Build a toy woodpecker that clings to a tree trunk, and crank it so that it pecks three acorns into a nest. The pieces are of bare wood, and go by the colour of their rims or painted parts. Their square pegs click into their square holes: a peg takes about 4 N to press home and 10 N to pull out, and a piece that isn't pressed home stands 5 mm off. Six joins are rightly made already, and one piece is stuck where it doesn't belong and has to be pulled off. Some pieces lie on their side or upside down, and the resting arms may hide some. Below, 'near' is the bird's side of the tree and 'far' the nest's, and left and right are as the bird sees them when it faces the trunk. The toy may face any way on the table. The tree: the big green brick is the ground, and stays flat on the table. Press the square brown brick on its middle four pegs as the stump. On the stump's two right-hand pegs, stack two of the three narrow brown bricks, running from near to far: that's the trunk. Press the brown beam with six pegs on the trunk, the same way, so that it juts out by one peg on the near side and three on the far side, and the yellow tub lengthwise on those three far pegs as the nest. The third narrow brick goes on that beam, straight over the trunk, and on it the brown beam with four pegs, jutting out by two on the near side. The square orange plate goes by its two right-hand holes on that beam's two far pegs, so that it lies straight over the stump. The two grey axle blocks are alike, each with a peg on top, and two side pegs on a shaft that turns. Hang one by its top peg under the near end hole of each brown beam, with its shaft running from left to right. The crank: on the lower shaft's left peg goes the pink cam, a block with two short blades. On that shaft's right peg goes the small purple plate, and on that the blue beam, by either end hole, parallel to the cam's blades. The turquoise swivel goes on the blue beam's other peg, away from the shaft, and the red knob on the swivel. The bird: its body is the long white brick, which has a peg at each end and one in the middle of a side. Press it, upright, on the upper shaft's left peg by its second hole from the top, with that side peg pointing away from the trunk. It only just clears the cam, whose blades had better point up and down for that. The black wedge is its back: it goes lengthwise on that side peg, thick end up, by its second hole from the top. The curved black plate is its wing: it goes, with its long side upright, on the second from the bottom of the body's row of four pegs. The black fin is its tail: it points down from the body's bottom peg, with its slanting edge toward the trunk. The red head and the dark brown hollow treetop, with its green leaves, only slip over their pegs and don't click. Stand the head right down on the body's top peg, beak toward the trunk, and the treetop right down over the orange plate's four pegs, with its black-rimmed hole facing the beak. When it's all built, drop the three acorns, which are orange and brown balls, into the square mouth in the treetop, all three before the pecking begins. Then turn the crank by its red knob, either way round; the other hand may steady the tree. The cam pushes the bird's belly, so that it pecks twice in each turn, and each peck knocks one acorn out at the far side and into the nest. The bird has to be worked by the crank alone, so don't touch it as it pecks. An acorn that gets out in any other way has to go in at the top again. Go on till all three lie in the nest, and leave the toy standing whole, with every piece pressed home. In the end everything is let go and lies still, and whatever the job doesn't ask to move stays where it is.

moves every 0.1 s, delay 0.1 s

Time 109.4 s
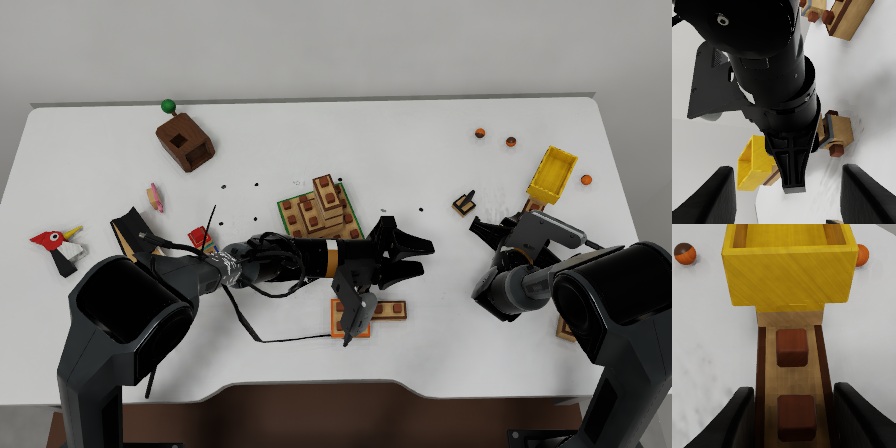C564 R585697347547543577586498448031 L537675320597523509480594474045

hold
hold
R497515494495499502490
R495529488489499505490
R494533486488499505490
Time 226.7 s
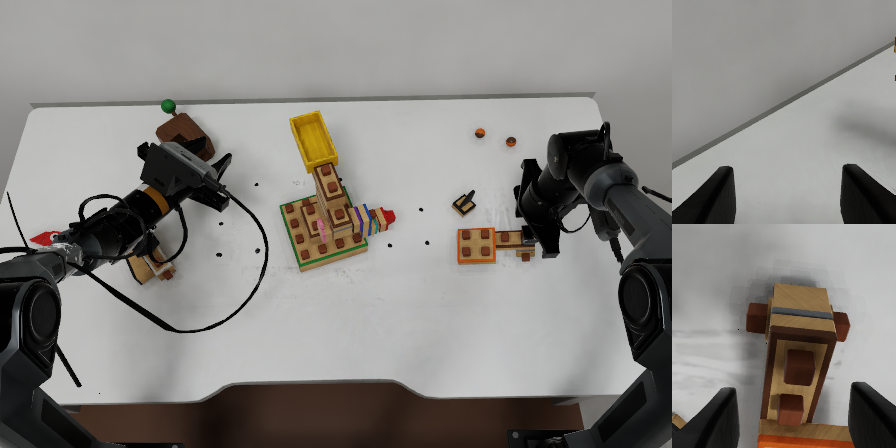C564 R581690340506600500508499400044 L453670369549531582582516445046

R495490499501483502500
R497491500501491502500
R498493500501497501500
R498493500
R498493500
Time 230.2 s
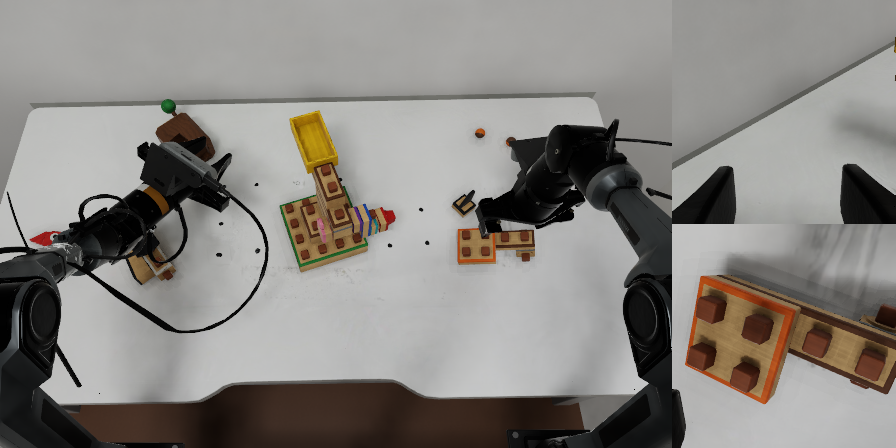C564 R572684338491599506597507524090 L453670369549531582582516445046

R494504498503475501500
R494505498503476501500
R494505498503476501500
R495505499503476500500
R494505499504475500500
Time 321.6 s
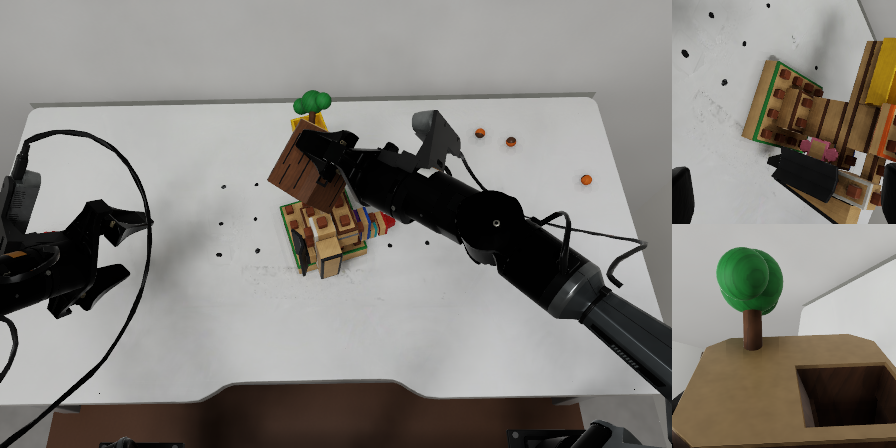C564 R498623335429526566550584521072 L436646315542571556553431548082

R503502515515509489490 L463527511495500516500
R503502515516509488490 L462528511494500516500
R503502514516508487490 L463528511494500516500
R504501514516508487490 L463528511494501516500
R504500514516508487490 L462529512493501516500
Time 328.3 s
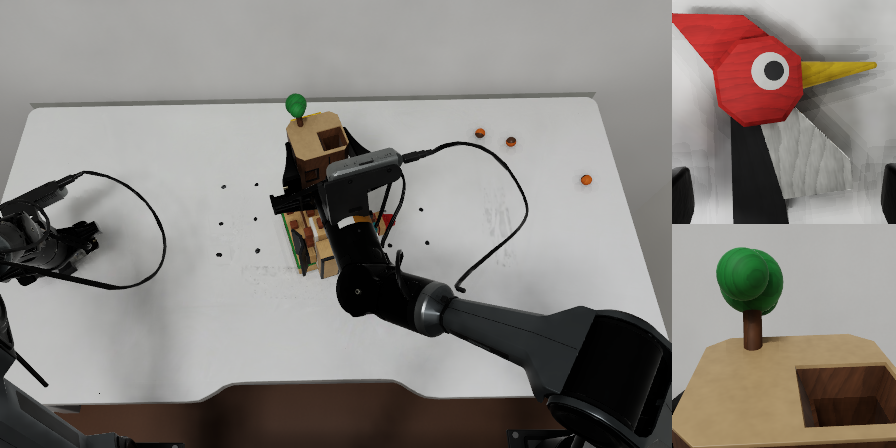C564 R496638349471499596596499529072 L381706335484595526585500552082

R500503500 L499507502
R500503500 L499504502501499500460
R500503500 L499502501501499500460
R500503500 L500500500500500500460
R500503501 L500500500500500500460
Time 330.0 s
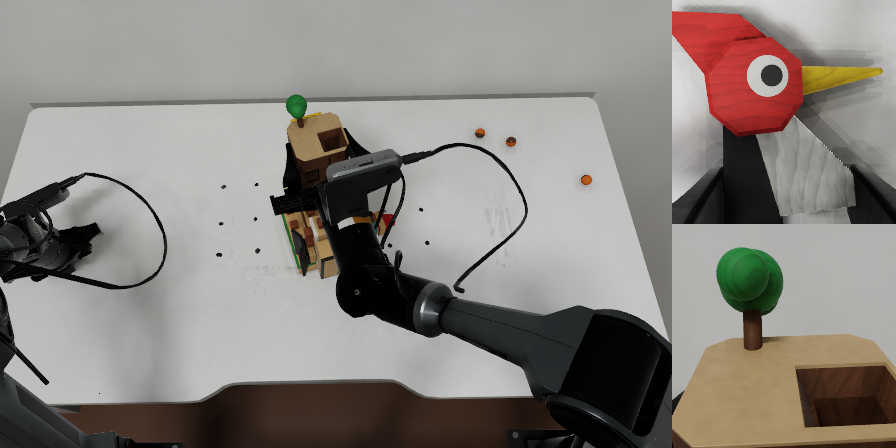C564 R496639349472499596596499528072 L380709336484595527585500553051

hold
hold
hold
hold
hold
R499500500
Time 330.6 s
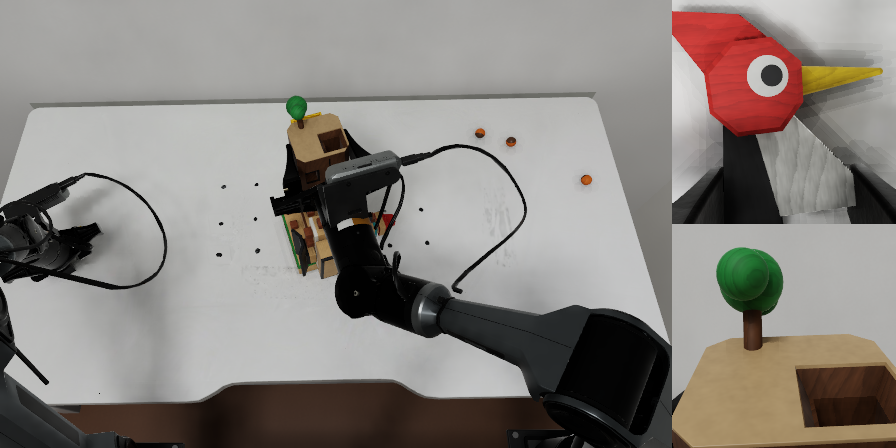C564 R496640349472499596596498528072 L380709336484595527585500553051

R499501500499500500490
R499503500
R499504501498500500490
R499506501
R499507501
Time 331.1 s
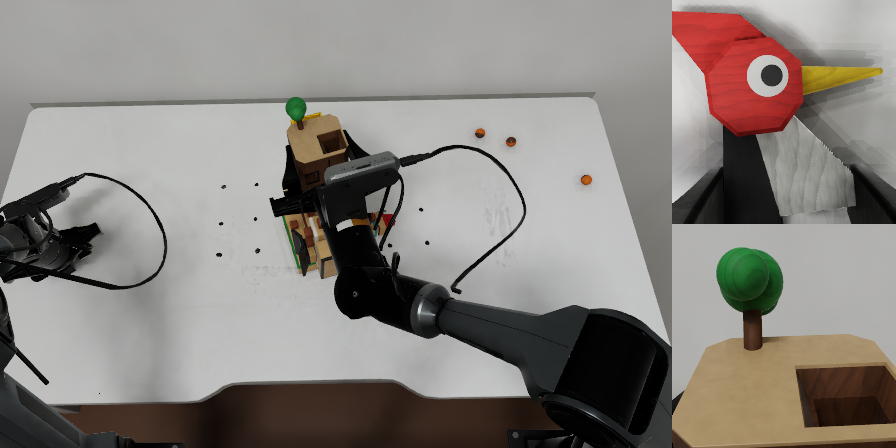C564 R496640349472499596596497527072 L380709336484595527585500553051

R499509501
R499510501
R499510501
R499509501
R499509501
R499509500
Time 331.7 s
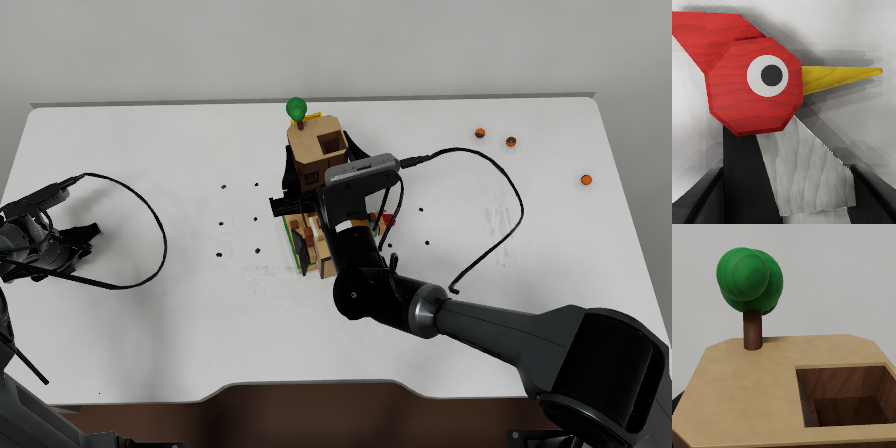C564 R496640349473498596596498527072 L380709336484595527585500553051

R498509500
R498508500
R499507500
R499502499
hold
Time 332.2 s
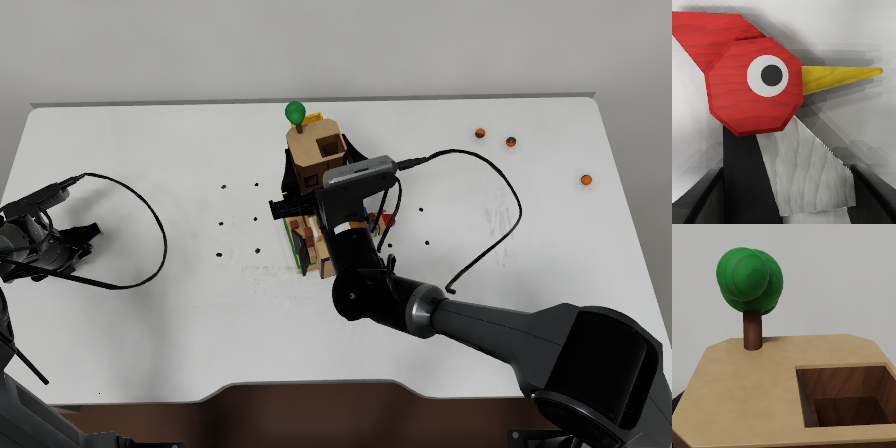C564 R495642349473499596596497527072 L380709336484595527585500553051

hold
R500500499500499500515
R500500499500499500515
R500500499500499500513
R500497500
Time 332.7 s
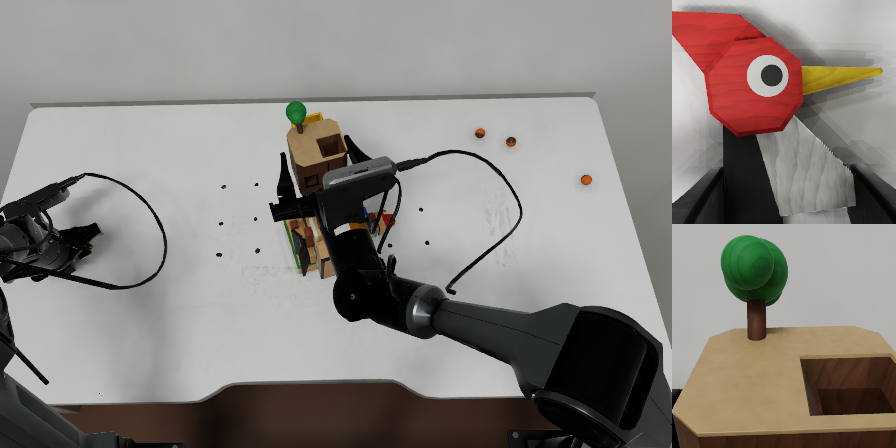C564 R495644349472501596596497528085 L380709336484595527585500553051

R501495501
R501495501
R501496501 L500485499
R502497501 L500470498501500501490
R502497501 L500472498
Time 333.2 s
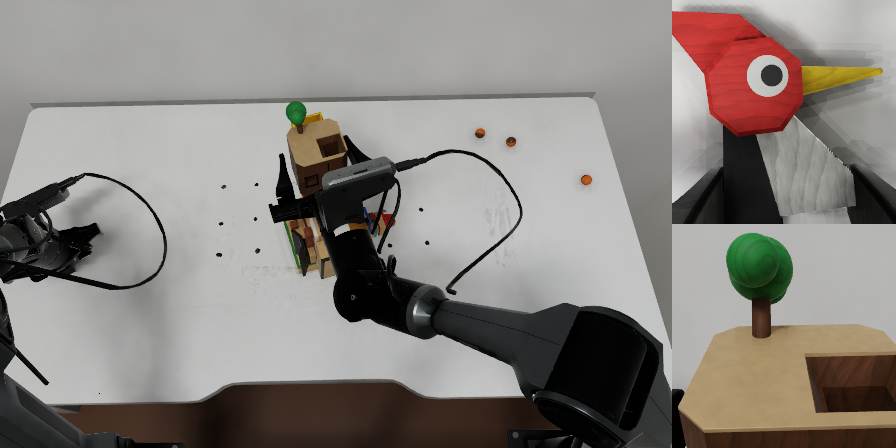C564 R495644349471500596596497529086 L380707335484595526585500553051

R502497501 L502467497505500503490
R501498501 L505464494507500504490
L507458490509500504490
L505467493507500504490
L508468492507501504490
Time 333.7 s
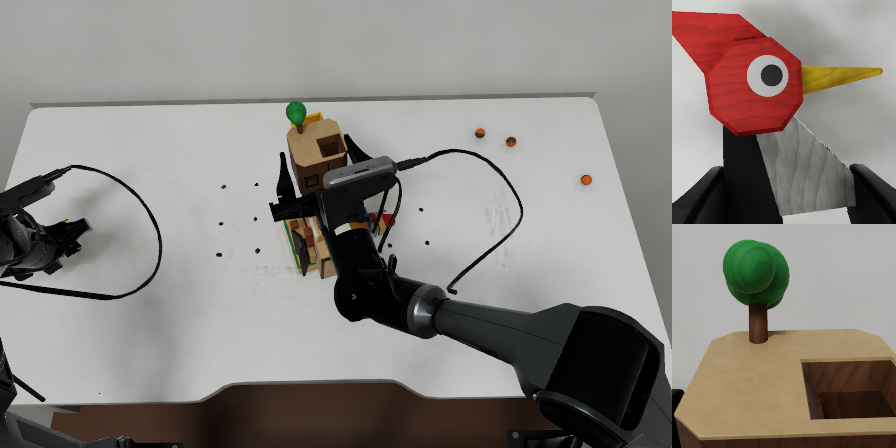C564 R495643349471500596596497529086 L382693332480592533585500553051

L512467489508502504490
L516462487509502504490
L513470492508502503490
R502500493 L516471491508503504490
R504500485 L519469489509504504490
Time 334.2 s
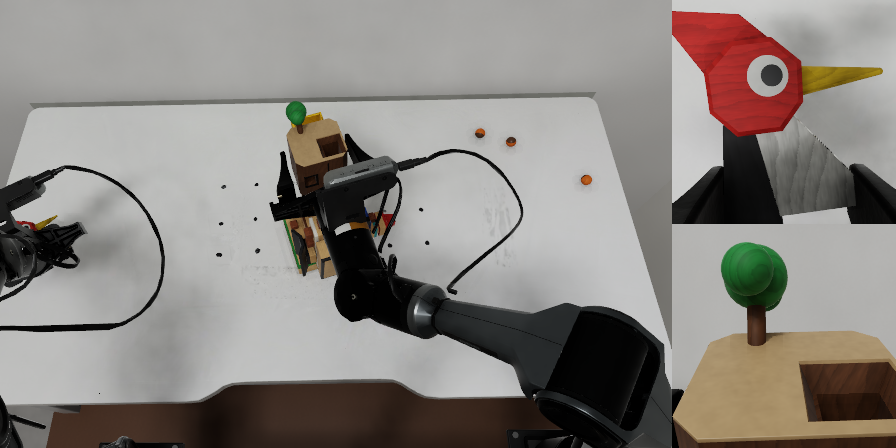C564 R495643349472499596596497528086 L386681327476587542586499551051

R507500480 L522466487511505505490
R505502481 L517472491509504504490
R505503484498500501500 L516477493508504503490
R504504487497500501500 L515480494508504503490
R504504488497499502500 L515482495507504503490
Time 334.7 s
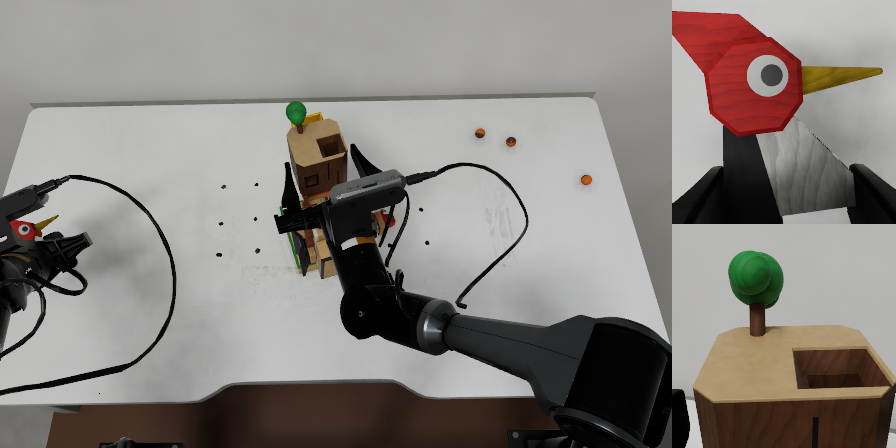C564 R497642344472499596596498528086 L393670321474581553588498547051

R504504490497499502500 L514484497507504502490
R503504491497499502500 L511485499506503502490
R502504492497499501500 L509487499505503502490
R502504493497499501500 L507488500505502501490
R502505493497499501500 L506489500504502501490
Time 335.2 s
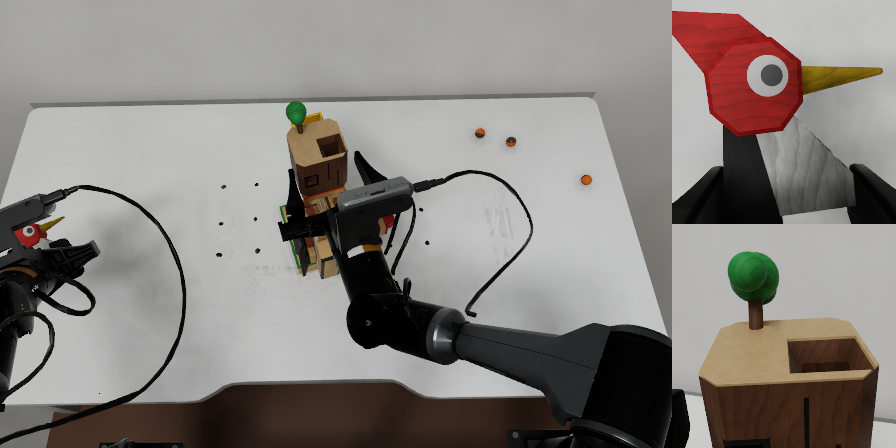C564 R499641341471499596596500529086 L398666319474577559590498543051

R501506493497499501500 L506489500504502501490
R500506493497499501500 L508489500504502501490
R500506494497499500500 L506491501503502501490
R500505495 L504494502
R500505496 L502495502
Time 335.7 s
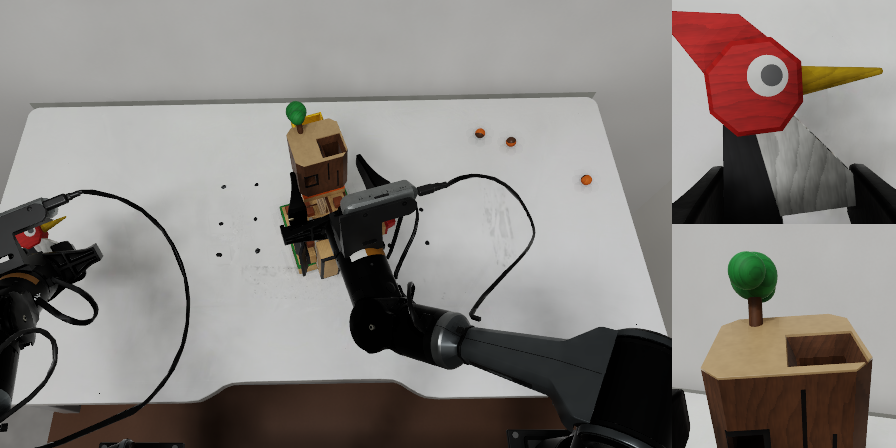C564 R499641339471500596596502529086 L400663317475574562591497541051

R500506497 L501496503
R499506497 L501495503
R499507497 L501495503
R499506497 L501496503
R499504498 L500496503
R499502499 L499496502
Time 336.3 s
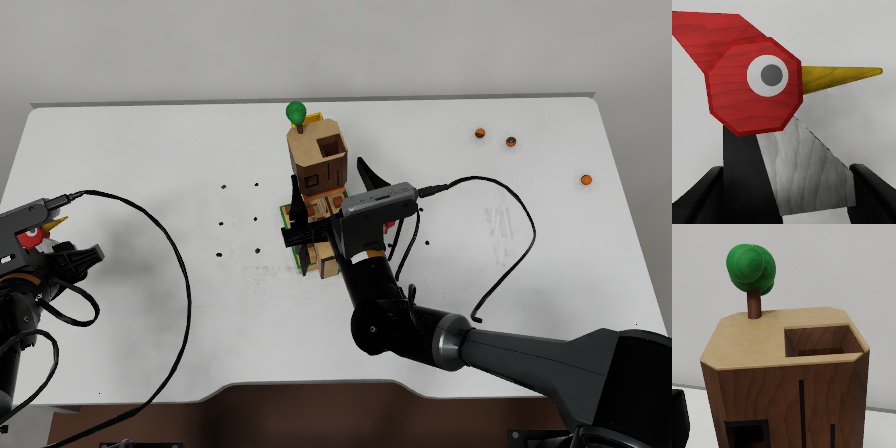C564 R499642339471501596596502529086 L401663317475574562591497540051

L499496502
L499497502
L499498501
hold
R503500496497498504500 L511491495505503501490
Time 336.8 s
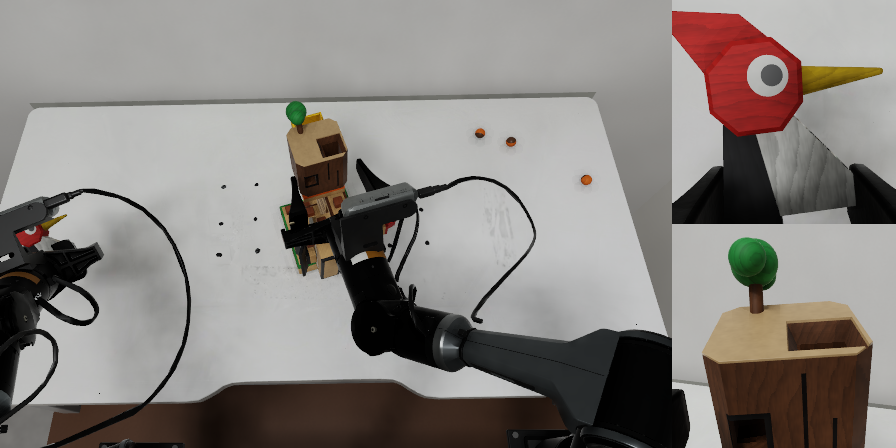C564 R499642339470502595595502530086 L401663318475574563591497540051

R507501493493496508500 L522482488510507503490
R509501491490495511500 L528480485512509503490
R509501491488494513500 L532483483512511503490
R511501493488495513500 L535484483512512502490
R510502495490496511500 L531488486510511501490
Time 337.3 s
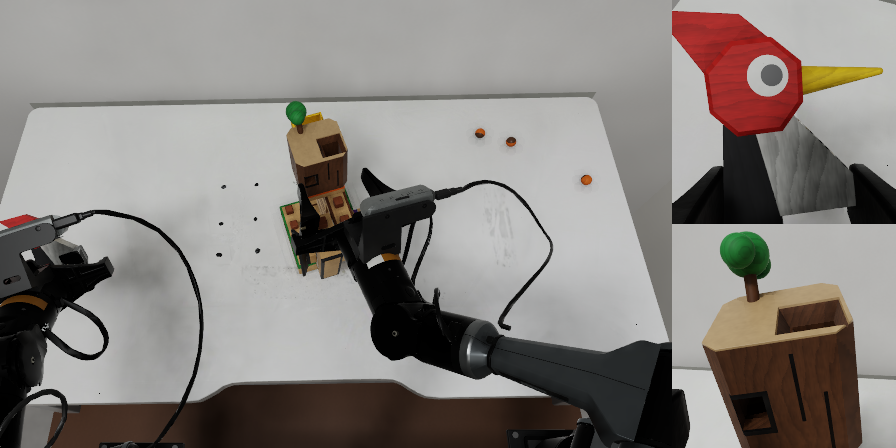C564 R502642335464509593593517534086 L410654314479562575595496530051

R512502495488496513500 L528491488511512503490
R513502494486496515500 L527493488511514505490
R515502494484497517495 L527493489513516508490
R515502493483497517495 L527492490514517510490
R515503494483498517494 L526492492515517511490
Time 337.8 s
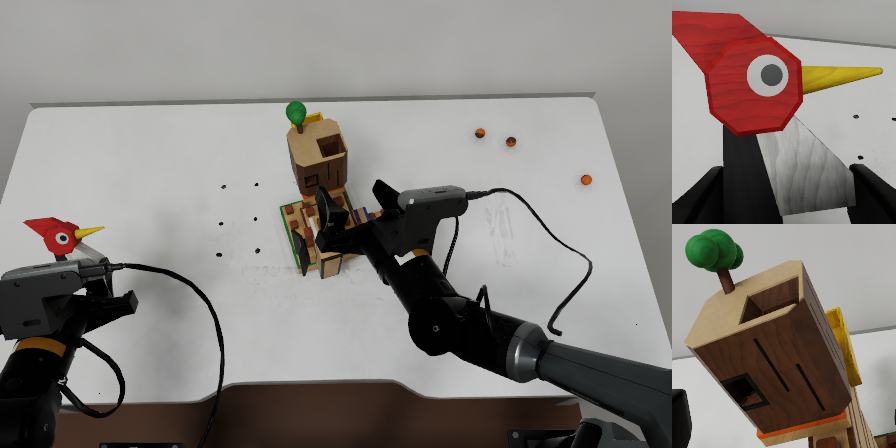C564 R507643332457519588585542532083 L422647308491546588599499511051

R516503494482499517500 L526494492515516511490
R515504495482500517495 L525494493515516512490
R515504495482500517500 L525494493516516512490
R515504496481501516495 L526495493516516512490
R515503496481502516500 L527496493515516512490
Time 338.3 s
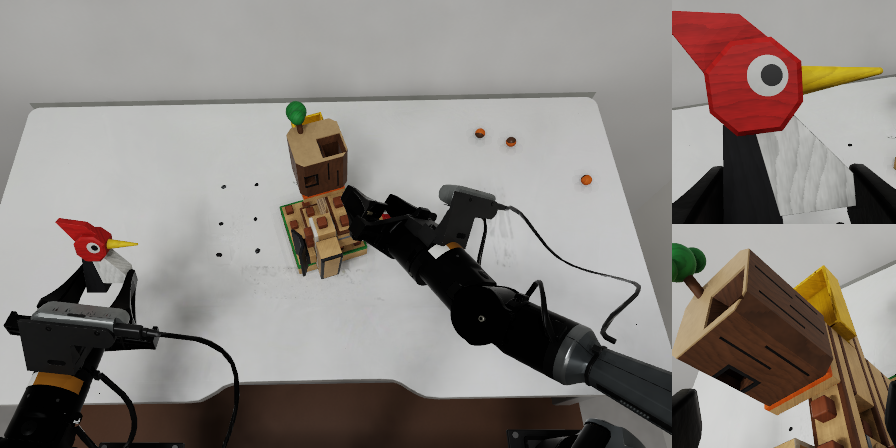C564 R513643330452528583573565520075 L431644305506528596599512491051

R515504496481503515500 L528496493515516512490
R516504496481504516500 L529496493515516513490
R516504496480504516495 L530497493514516513490
R516504496479505516495 L531498494514516514490
R516505496480505514494 L532499494513516514490
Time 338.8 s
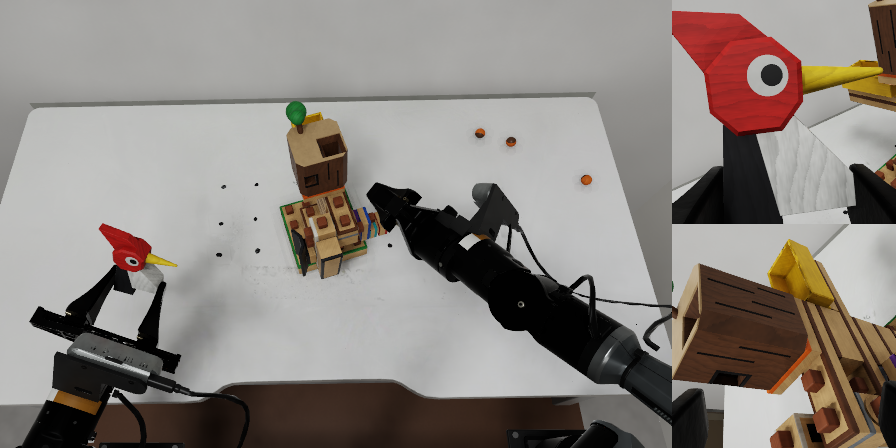C564 R520644328447540575555583495069 L444640302527508596590534472051

R515504497480505514500 L533500494513516514490
R515502497480507514500 L535503495511516516490
R514501497479507514500 L536505496511515517490
R514499498479508514495 L535506497511516518490
R510497500487505509495 L524507498507510512490
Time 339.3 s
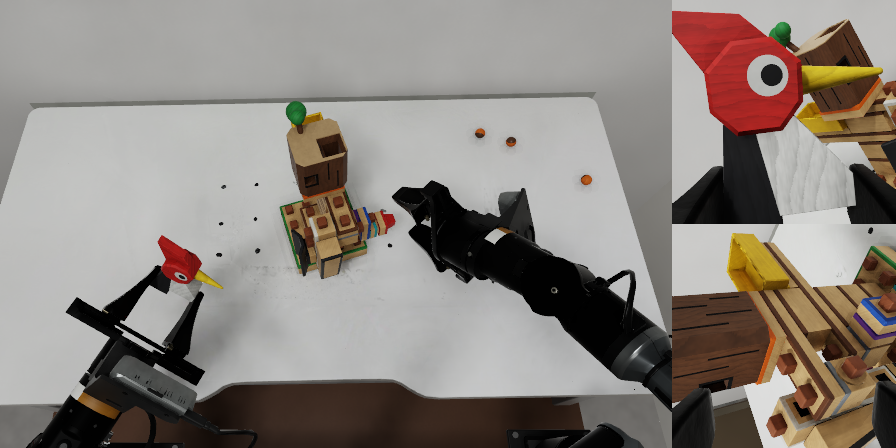C564 R527647326445551567538586466064 L457639300547499588572557461051

R505496502494503505500 L513506499503506506490
R502495503 L505507500500502502490
R501495504 L503508500
R501494504 L502508500
R501495504 L502508500
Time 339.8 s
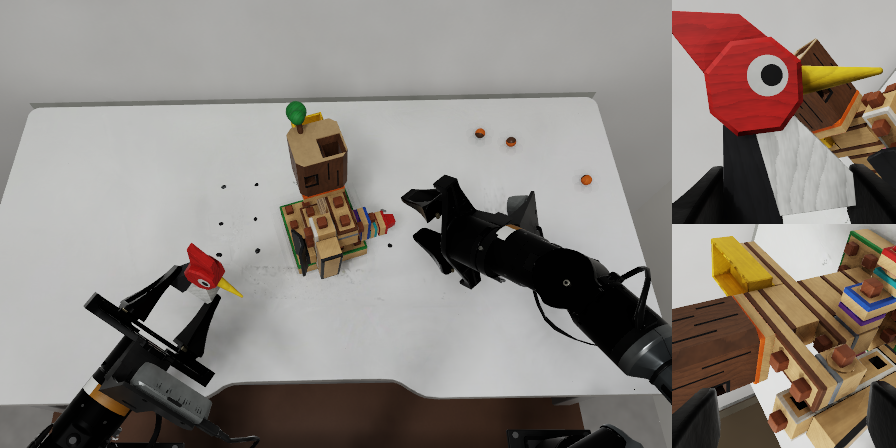C564 R528647325444553564533584458060 L462639300553498584565565461051

R501496503 L501506500
R500498502 L500503500
hold
hold
hold
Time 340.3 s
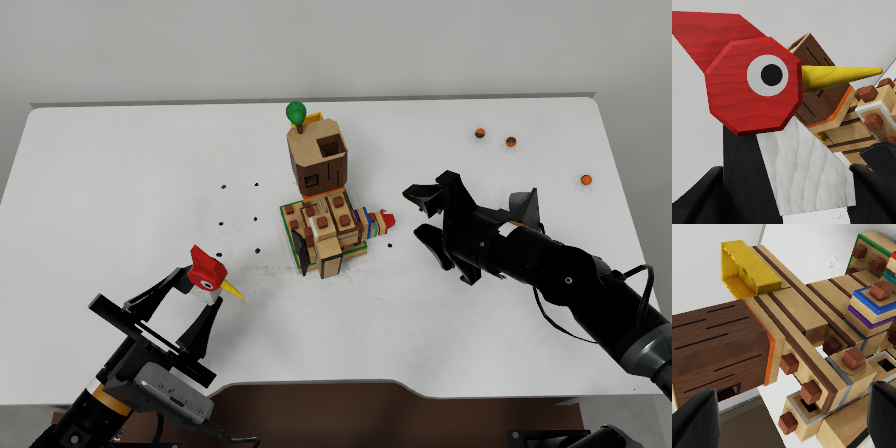C564 R528646326444552564531585458060 L462640300554499584565565459051

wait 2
L503498501
L505497502499501500490
L511483506500502500490
L515469509502502499490
L515458512503501498490
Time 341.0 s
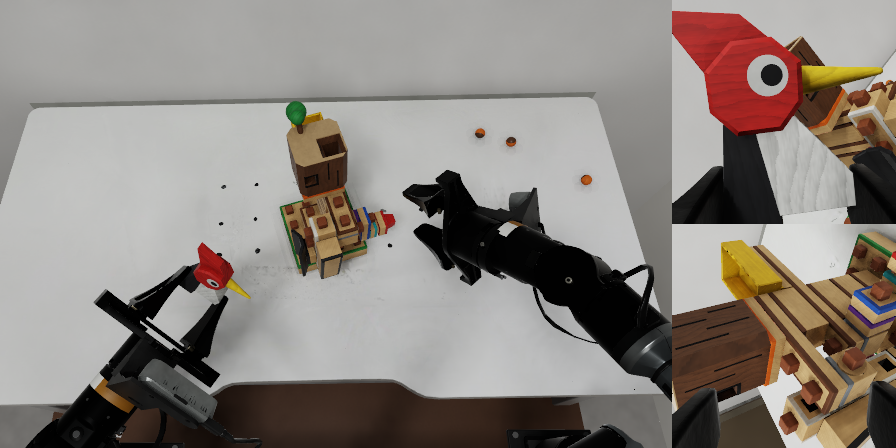C564 R528646326444552564531585458060 L464639301556500583563564457051

L513456513503500498490
L511456513502499498490
L508470509
L510471510506500504490
L513469513510500509490
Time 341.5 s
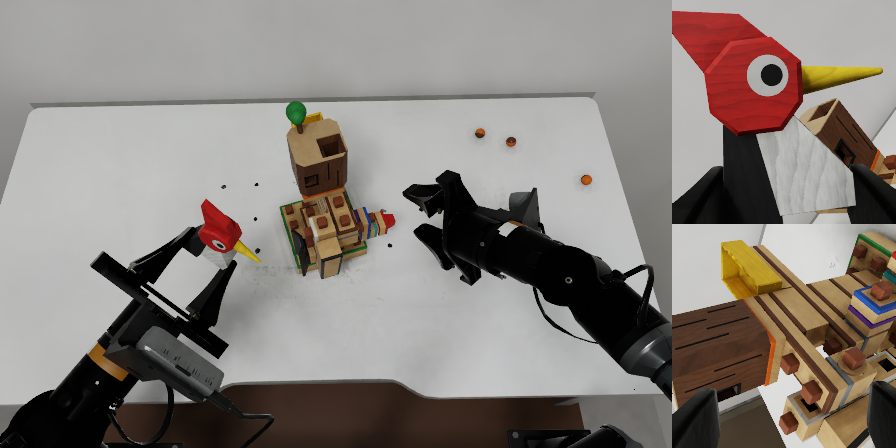C564 R528646326444552564531585458060 L469623305557495582565564459051

L513469512511501509490
R504500496494503504500 L519471513514501512490
R509500492488506507500 L524474516515500514490
R511499489482508510500 L529482517517499517490
R512496487481508511500 L531489517517499518490
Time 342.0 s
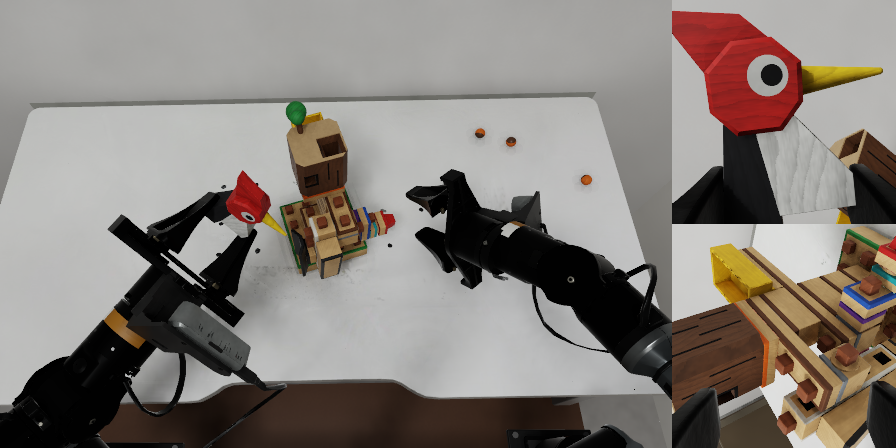C564 R530647325445555562526582450060 L477614311559493580552580469051

R511495487482508511500 L530499514516498518490
R510495487482509510500 L529506512515497519490
R510495488482509510500 L527511509514496519490
R510495489481509510500 L525512508514496519490
R510496489481509509500 L525514507514495519490
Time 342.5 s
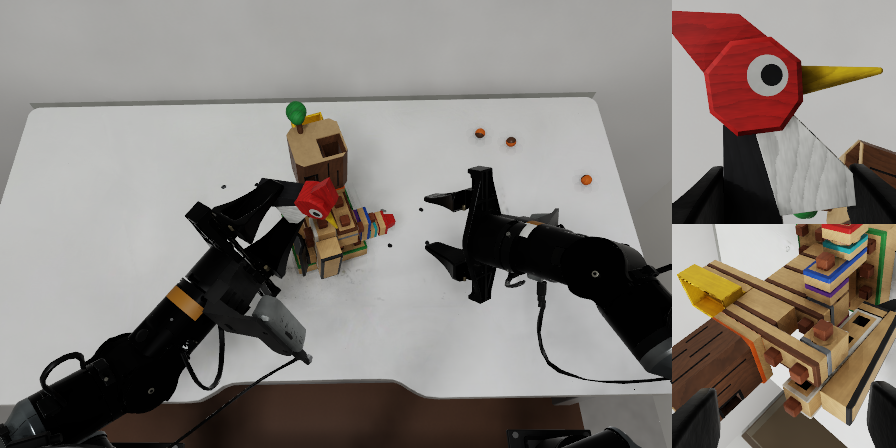C564 R534646321444563553507568427060 L491620316560496580526595486051

R509496488481509509500 L525516506513495519490
R508496489483509508495 L526520505509497514490
R507496489484508507495 L526523504505499510490
R507496490486507506500 L527523503503500506490
R507497491487506505500 L527523502502501504490
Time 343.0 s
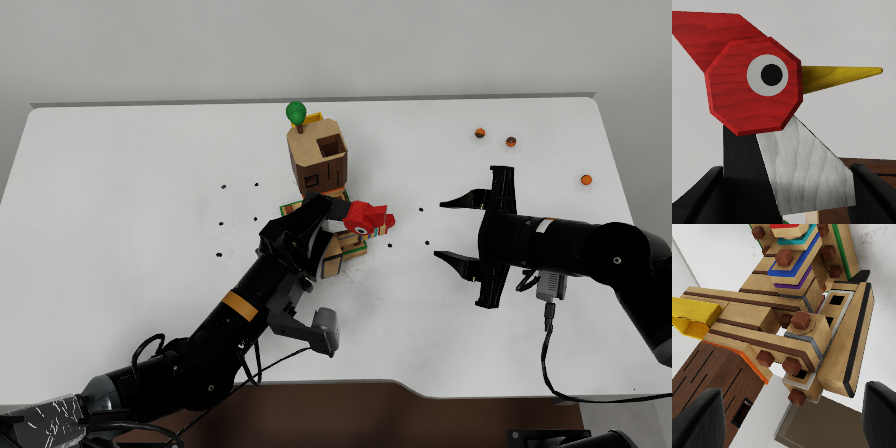C564 R537645318443569544490547413056 L502632318558501582503600497051

R507497491487506505500 L527523502501501503490
R506498491487506505500 L527523501500501502490
R507499490485508506500 L528524501499502501490
R507499490483509506500 L527523501499502500490
R506500491486507505500 L520515501
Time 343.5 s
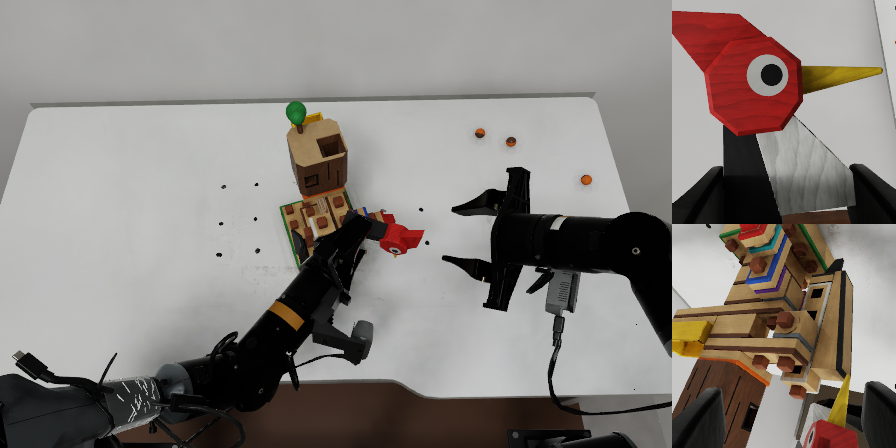C564 R540644315442573537479530407056 L513646319559507581493600496051

R506501491485507505500 L519511500500501498490
R506503490485506504500 L519508499500501498490
R505502491486506504500 L517506499
R501505492485505504500 L514505500500501498490
R499507494485504503500 L512503501
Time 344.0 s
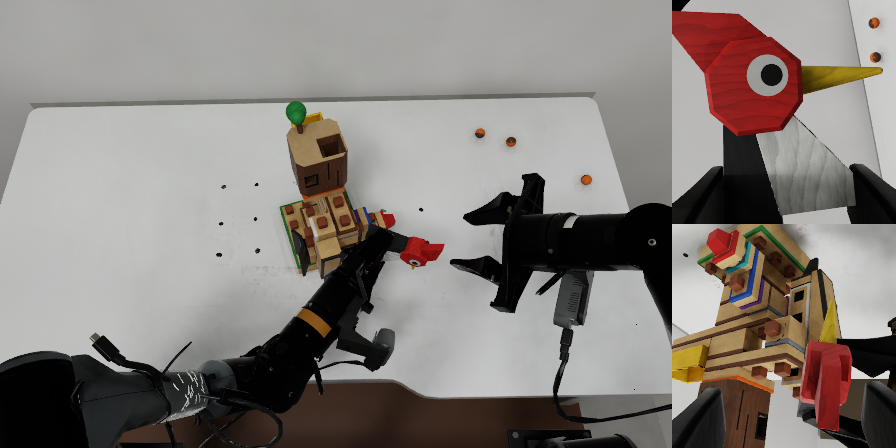C564 R542644313441575530468512406056 L520655318560510580491599495051

R498507496486504503500 L511501501
R499506496489503503500 L510499501500501497490
R498506497493502502500 L509497501
R496507498495501501500 L509497501
R494507499496501501500 L509497501
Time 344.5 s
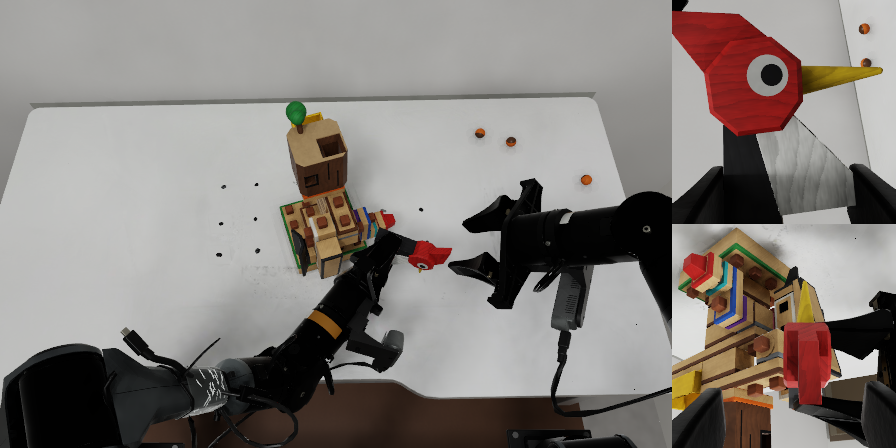C564 R542646312440577522464499407056 L523659319560511580490599494051

R493509500497500501500 L509497501
R494508499 L508495501
R496507500 L506494500
R497505499 L504492500
R498505498 L503492500
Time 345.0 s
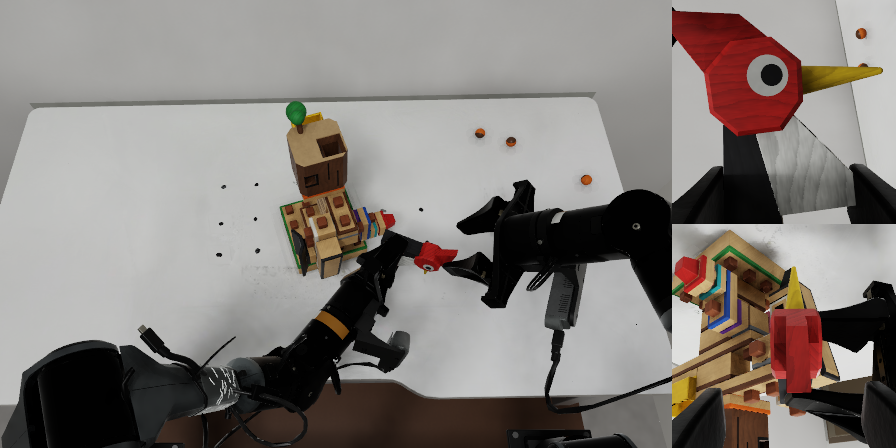C564 R540647312440577520464497407056 L525660319560511579490599494051

R498504498 L503492501
R498504498 L503492501
R499503499 L502493500
R499502499 L501495500
L501497500
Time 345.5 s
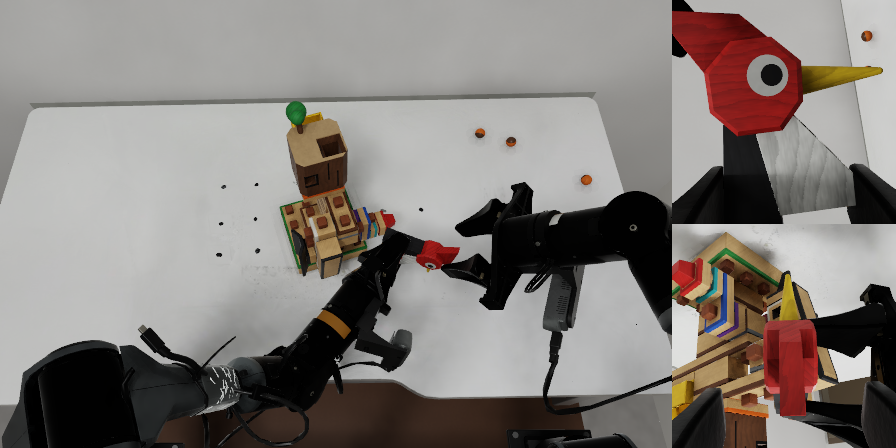C564 R540648312440577520464496407056 L525659319560510579492599494051

L501497500
L500498500
hold
hold
hold
hold
